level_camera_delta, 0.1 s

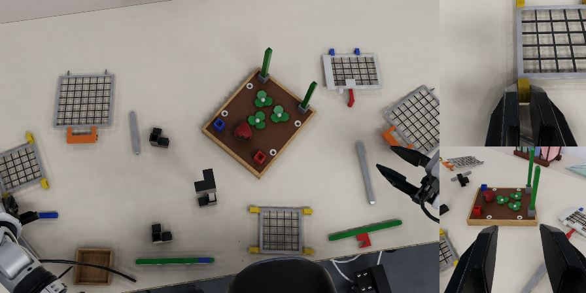R 279 762 208, -73 29 62, 64 -1 77, 35. L -413 926 172, -28 67 69, 92 -1 39, 9. Camera 938, 0 96 29, 100 0 0

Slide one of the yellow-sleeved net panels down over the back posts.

R483506492504495515499 L501491500500500500491
